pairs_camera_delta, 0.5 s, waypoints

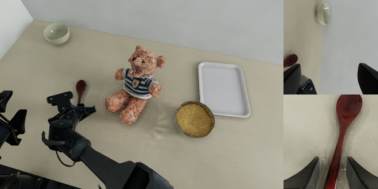R -256 54 658, -17 -24 96, 96 -26 11, 34. L -353 28 460, -1 -71 70, 1 -70 -71, 71. Camera 628, 0 -47 -88

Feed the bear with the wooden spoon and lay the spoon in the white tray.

R: position x=+0 y=-1 z=+6 rotation rx=+0.1 ry=-0.3 rz=+0.2 grip=-14 | L: position x=+0 y=+0 z=+0 grip=-1
